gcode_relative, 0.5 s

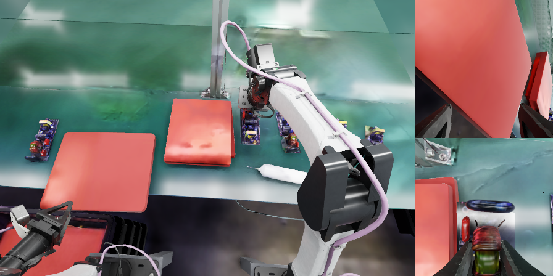R 497 -121 135, 42 0 -91, 0 -100 0, 22. L 141 396 78, 82 -17 -55, 45 -41 79, 56. Camera 91 0 696, 44 2 -90, 5 -100 0

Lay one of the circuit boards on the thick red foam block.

T1 G91 G1 X0.0 Y0.0 Z0.4 A0.0 B0.0 C0.0 S6.3
T2 G91 G1 X-14.1 Y-2.1 Z-31.6 A-11.1 B-8.9 C7.3 S55.8
